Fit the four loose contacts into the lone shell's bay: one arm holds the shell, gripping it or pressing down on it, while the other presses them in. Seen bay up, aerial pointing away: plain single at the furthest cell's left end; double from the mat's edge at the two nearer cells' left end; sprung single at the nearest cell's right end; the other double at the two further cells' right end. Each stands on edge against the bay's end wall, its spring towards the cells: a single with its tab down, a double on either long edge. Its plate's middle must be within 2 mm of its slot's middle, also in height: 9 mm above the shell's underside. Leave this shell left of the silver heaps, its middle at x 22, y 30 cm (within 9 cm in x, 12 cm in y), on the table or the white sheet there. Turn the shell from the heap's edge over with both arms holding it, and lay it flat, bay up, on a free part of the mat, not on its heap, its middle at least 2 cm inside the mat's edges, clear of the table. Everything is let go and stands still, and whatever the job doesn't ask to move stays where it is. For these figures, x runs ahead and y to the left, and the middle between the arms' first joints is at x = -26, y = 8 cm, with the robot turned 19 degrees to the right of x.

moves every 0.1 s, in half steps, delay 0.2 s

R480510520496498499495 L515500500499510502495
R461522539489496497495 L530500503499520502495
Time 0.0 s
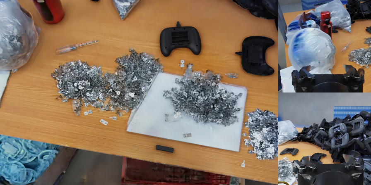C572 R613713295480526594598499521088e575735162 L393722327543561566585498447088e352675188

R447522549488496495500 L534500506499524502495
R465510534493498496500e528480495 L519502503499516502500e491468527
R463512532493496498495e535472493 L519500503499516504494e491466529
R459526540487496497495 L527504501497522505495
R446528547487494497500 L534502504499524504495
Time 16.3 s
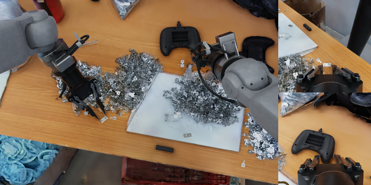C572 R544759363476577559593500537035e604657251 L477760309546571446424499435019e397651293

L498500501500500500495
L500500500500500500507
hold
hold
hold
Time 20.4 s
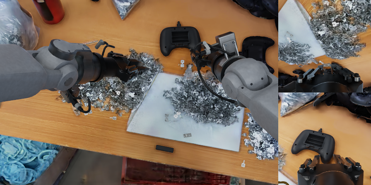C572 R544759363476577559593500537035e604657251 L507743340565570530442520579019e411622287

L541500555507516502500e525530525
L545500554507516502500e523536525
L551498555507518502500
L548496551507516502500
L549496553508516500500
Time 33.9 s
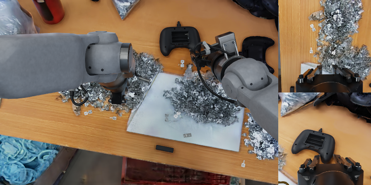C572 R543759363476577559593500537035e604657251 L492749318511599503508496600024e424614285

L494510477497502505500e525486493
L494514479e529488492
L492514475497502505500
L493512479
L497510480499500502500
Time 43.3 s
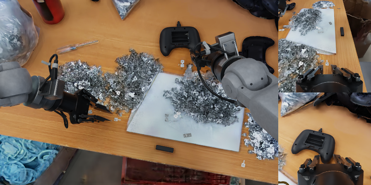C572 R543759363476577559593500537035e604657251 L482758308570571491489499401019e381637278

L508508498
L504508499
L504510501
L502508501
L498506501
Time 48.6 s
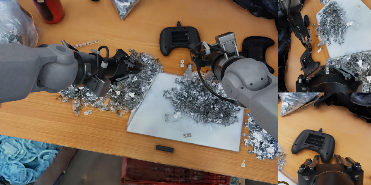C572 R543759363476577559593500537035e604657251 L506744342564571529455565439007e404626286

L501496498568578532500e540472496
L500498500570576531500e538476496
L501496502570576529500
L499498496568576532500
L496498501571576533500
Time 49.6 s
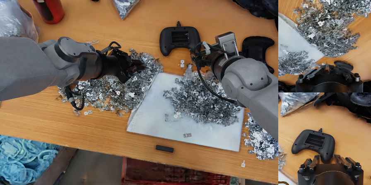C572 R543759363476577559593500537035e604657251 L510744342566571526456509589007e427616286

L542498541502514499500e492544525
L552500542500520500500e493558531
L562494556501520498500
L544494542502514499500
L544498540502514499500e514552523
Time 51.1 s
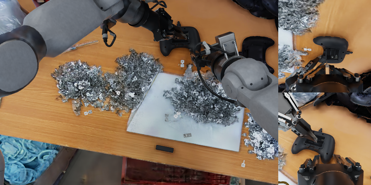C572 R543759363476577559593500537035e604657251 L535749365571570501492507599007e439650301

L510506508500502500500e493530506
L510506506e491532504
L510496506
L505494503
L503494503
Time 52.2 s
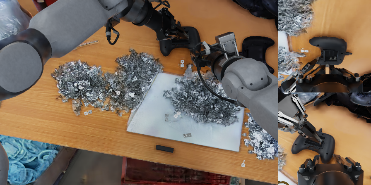C572 R543759363476577559593500537035e604657251 L537751366571571499494507600007e439656302

L500506500
L502512499
L502516499501500498500
L502514499e488520503
L501514498e488522503
L504512499
L502510499
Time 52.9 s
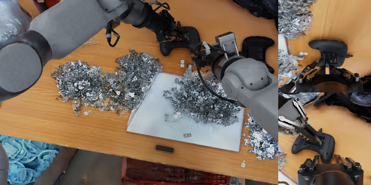C572 R543759363476577559593500537035e604657251 L538754366571570500495506600007e438659302

L501506502
hold
hold
hold
hold
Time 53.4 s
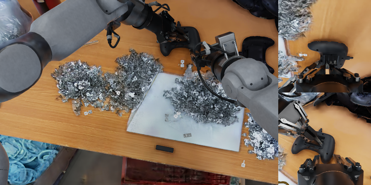C572 R543759363476577559593500537035e604657251 L538755366572570500494506600007e438661302

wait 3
L500502500
L499504498
L499510498
L500514500
L500512500
L500512500e490522501
L499516498e488526501
L499516498
L497514497
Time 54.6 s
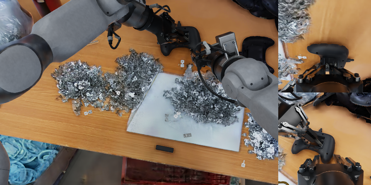C572 R544759363476577559593500537035e604657251 L538757366572570500495506600007e438663302

L497512497
L497512497
L495512497
L495512497
L497512497
L497512497
L497512497
L497512497
L495512497
L497512497
L497512497
L497512497
L497514497
L497518497
L497518497
L495518497
L495518497
L497516497
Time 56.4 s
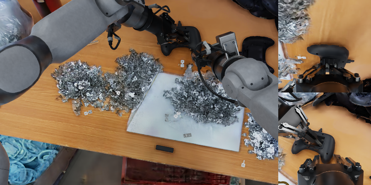C572 R544759363476577559593500537035e604657251 L539758366573569500495506600007e437665302

L497516497
L495518497
L495518497
L497516497
L497516497
L495516497
L495516497
L497516497
L497518497
L495520497
L495522497
L497520497
L495520497
L495520497
L495520497
L495520497
L495520497
L495520497
L495520497
L495520497
L495520497
L495520497
L495520497
L495520497
L495516497
L495512497
L495508497
L495502497
L495504497499500502514
L495504497499500502505e494506500
L496504499
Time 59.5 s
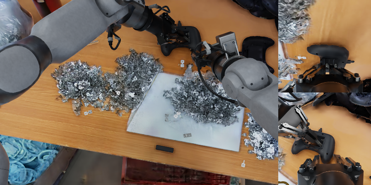C572 R544759363476577559593500537035e604657251 L538758366572569500494506600008e437665302

L498506499
L498506499
L498506499
L498506499
L498506499
L498506499
L498506499
L498506499
L498506499
L498506499
L498506499
L498506499
L498506499
L498506499
L498506499
L491506498
L487506497
L483506498
L479506499
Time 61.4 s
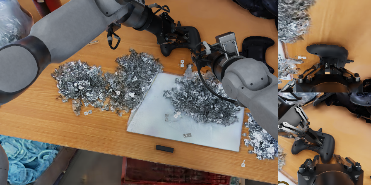C572 R544759363476577559593500537035e604657251 L538757366572569500495506600010e436666302

R504500501 L484506500
R507500502 L488506501
R507500502 L488506501
R507500502 L488506501
R507500502 L488506501
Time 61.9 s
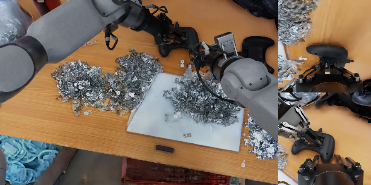C572 R542759362475577559593501538035e604657251 L537757366573569499495507600010e434665302

R507500502 L490506503
R507500502 L490506503
R507500502 L492506502
R507500502 L492504502
R505500503 L492504502
R504500501 L492504502
R504500501 L492504502
R504500501 L492504502
R504500501 L492504502
L492504502
L494504502
L494504502
L494504502
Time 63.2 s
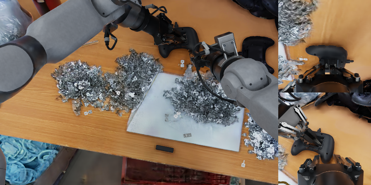C572 R543759362475577559593501538035e604657251 L536758366572569499495507600010e434665302

R493500498
R486502495 L508494498
R486502495 L508496498
R487500497 L504484499
R489500497 L501474498
R493500498 L498448501
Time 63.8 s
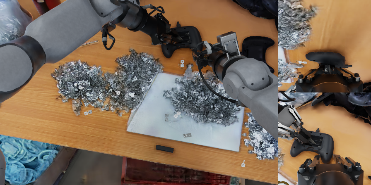C572 R545759363477577560593500536035e604657250 L534759366571570500494507600011e433664302

L497428503
R498500501500500500516 L480438489501486498500
R498500501500500500516 L461462471499474498500
R500500500500500500512 L451480447496474499500
L459478445498474499500
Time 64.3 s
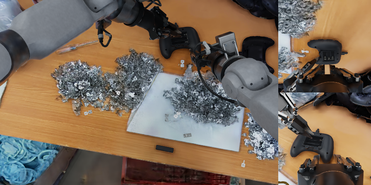C572 R544759363476577559593500537042e604657250 L530748366571570506486506599011e425656301

R507474486 L464476449498474499500
R511448470 L465476451498476499500
R509448479 L476480465499484498500
R499452473502502499500 L480482470499486498500
R500448461 L476482473500482500500
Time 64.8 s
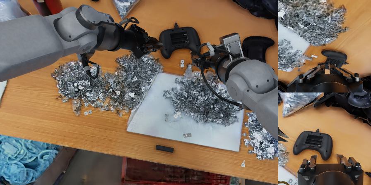C572 R545754359476577559593500537050e607655246 L518745356568570522462508592011e404647295

R497438455502502501500 L472482470498482501500
R490460447502506501495 L488484478479470489512
R485482434502506499495e518490458 L500490492462456481512e473526492
R478494425502506501500e519496460 L502494499456452481508
R485494452 L504496499472470487500
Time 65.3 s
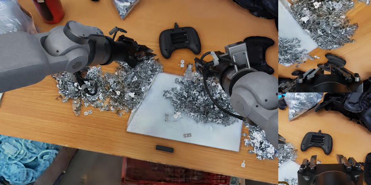C572 R545743348479577561595500533047e613651236 L513742350564571529442520579018e395646290

R485498450500504500500 L505494503474470486511
R491494442502508499500 L503496503460454481511
R483496426502508501500 L501496504456450481508
R485496452 L502494501474470486500
R483496451501502502495 L502494501474470486511
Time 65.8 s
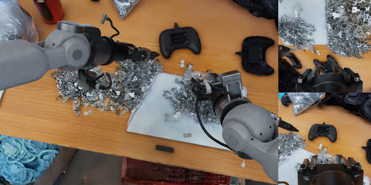C572 R543742333483575563596499526045e616651227 L513743350564572529424552539032e392652290

R491494442502508501495 L501496502460456481511
R485498425502508501494 L502496501456450481507
R485498450e510522475 L502496501474468486500
R485504450500504500494e509526479 L502496499474470486512
R489508441502508499495 L500496500458456482512
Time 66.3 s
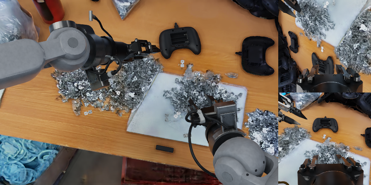C572 R540742318486574566598500521040e619654219 L512743351564571529427568492044e389656289

R480512425501508502500 L501496502453450479508
R487508452 L503494505474470488500
R488522460 L501498504465460484511
R492538454 L501494502443436473511
R493536456 L500498500460456481507
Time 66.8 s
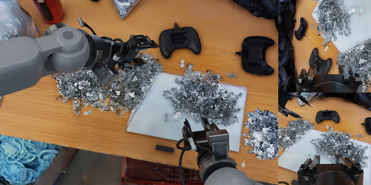C572 R537744305490573567599500516034e621658215 L512743351564572528449567446057e388661289

R492538463e502524493 L502496501460456481513
R494548462e502532499 L503494503442436474512
R493542465 L501494504460454480508
R498518484 L501494504457452478513e497510497
L501496502437430471511e498514499
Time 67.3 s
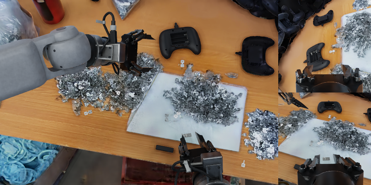C572 R535754296490573567599500515034e621664215 L512743351564572527499537407076e387669288

L513506526458466488508
L529512548486510502500
L519504549499510502500
L510506547499506504500e550456526
L518510539495512505500e564452531
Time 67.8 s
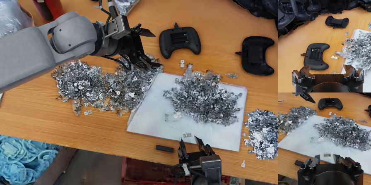C572 R535755295490574567599500515034e621664215 L516745355566573520526503403087e393670292

L516506547498512507500
L505502536
L503504528501502502500
L508504523499506502500
L510504522499506502500e540484512
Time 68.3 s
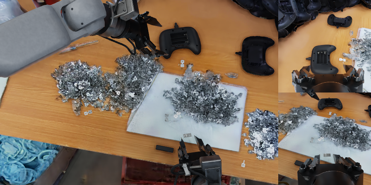C572 R535755295490574567599500515034e621664215 L519747362565575512518501402087e405665297

L507502521498504501500e534482510
L503500520
L503500520501502502500
L506500515499504502500
L508500514499504502500
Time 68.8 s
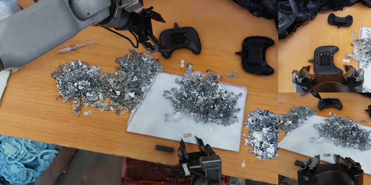C572 R535755295490574567599500515034e621664215 L522749366564576508513499401087e412663299

L504500514
L500500508
hold
hold
hold
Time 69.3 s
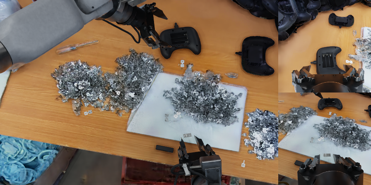C572 R535755295490574567599500515034e621665215 L523749369564577506511499401087e416664300

R501512504504500501500 L510522497500498500500
R500524508509500502500 L519544495500494500500
R501528502 L520546491
R501520502 L517532494
R499508502 L515522502
R500506500 L514522505
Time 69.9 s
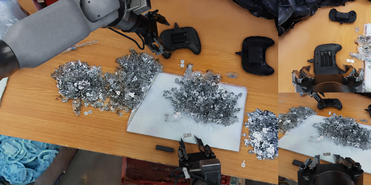C572 R535758296489571570599500515034e621666217 L526757368563577508513499401087e418667301

R499506498 L509514502
R499506498 L502504501
R499506498 L499498504502498499494
R501506498 L499498504500498500494
R501504498 L500498500499500498488
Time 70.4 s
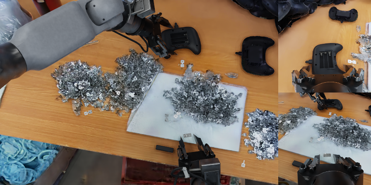C572 R535758296489570570599500515034e620666218 L528760368563577508514499401087e421670301

R501504498 L501496502499500498488
R499504498 L500498500500498500488e502490501
R499504498 L500498500500500500488e502490501
R501504498 L500500500501502502488
R501504498 L501500502500500500488
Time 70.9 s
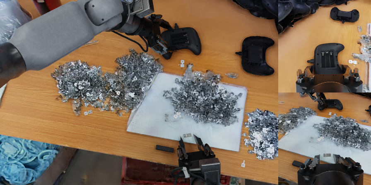C572 R535758296489570570599500515034e620666218 L528760368564577508515498401069e421669301

R501504498 L501500502500498500494
R501504498 L500500500500500500494
L490472492500500500494
L480444489500500500504
L485438491
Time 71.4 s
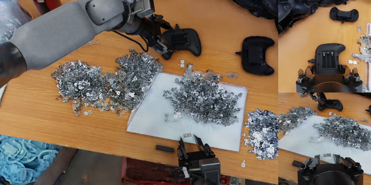C572 R535758296489571570599500515034e620666218 L527760368563577508514498401067e420668301

L479444483
L466450472
L463454477499502498500
L459470471501506498500
L449486464500508500500e449470478
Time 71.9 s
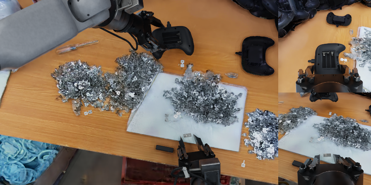C572 R535758296489571570599500515034e620666218 L520747364563577508514498401067e410660298

L438494460500506500500e446470475
L463496477
L462498475500504500500
L452498465500506500500
L435500463500506500500
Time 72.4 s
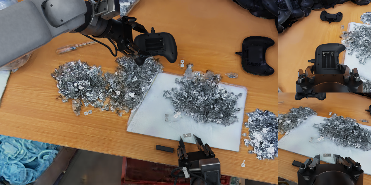C572 R535758296489571570599500515034e620666218 L508744356564576505509499400067e398655293

L460500475
L462498475500504500500
L452496465500506500500
L437500463498506501500
L463500477
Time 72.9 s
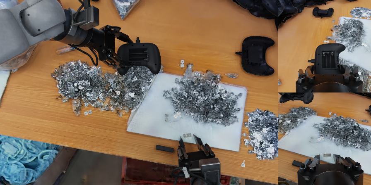C572 R535758296489571570599500515034e620666218 L496744349564577502505499400067e388653287

L463498477
L452498465502506499500
L436500461500506500500
L463500477
L465498478500504500500
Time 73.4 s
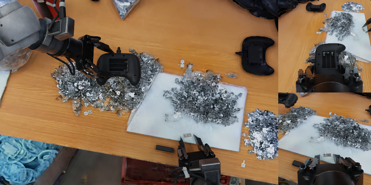C572 R535758296489571570599500515034e620666218 L482744341564577499500499400067e377652279

L452498467502506499500
L437498463500504500500
L462498475
L465498478499504498500
L450498467499506498500
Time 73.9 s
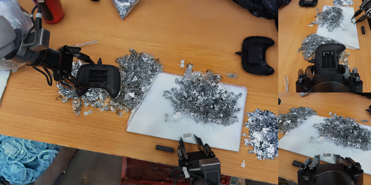C572 R535758296489571570599500515034e620666218 L470744334564577497497499400067e368652270

L435500463500504500500
L463498477
L465498478500504500500
L452498467500506500500
L437500465500504500500
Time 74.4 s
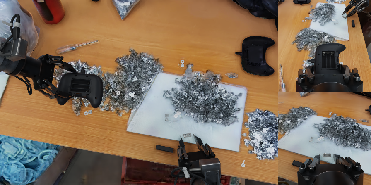C572 R535758296489571570599500515034e620666218 L459744327564577494492499400067e361654261

L463498477
L465498478499504498500
L452498467499506498500
L437502465500504500500
L464500480
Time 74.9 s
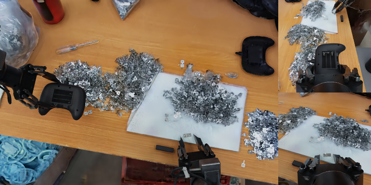C572 R535758296489571570599500515034e620666218 L446744319563577491488498401067e356656252

L469514483501502498500
L457528476502504499500
L449534472
L466536482
L481536490
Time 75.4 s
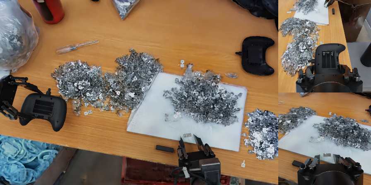C572 R535758296489571570599500515034e620666218 L435748312563577490484500401067e352659242

L486536493
L488528495
L488524495
L491520496
L493516498
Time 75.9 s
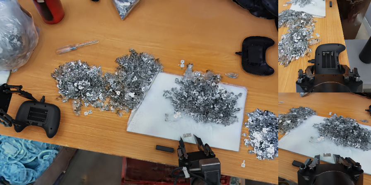C572 R535758296489571570599500515034e620666218 L430755310563577490484499401067e351661240

L498514499
L498514501
L498516499
L498514499
L499510498
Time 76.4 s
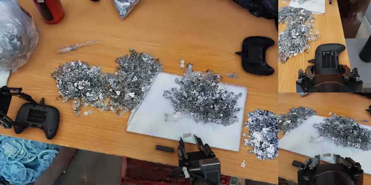C572 R535758296489571570599500515034e620666218 L429759310563577490484499401067e351661241

L500504500
L498504499
L498504499
L498504499
L498504499
L498504499
L499504498
L499504498
L498504501
L498504499
L498504499
L498504499
L499504498
R500504500 L499504498
R500504500500498500500 L498504499
R500504500500498500495 L498504499
R501506498498498499495 L499504498
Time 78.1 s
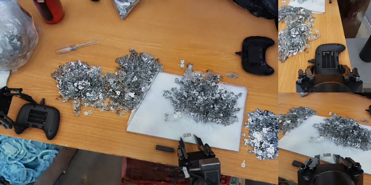C572 R535758296489570570599500516034e620666218 L429760310563577490484499401067e351661242

R501506498498498499494 L498504499
R501504498498500501494 L498504499
R501504496498500501494 L499504498
R501506496498500501494 L499504498
R501506496498500501494 L498504499
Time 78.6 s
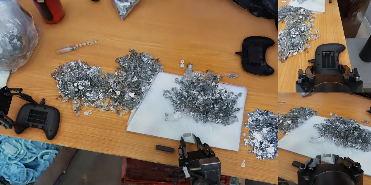C572 R535758297488570570599500517027e620666217 L429760310563577490484499401067e351661242

R501504496498500499494 L498504499
R501504496498500499494 L499504498
R498504494498500501494 L498504499
R500504494498500501494 L498504499
R498504494498500501495 L499504498
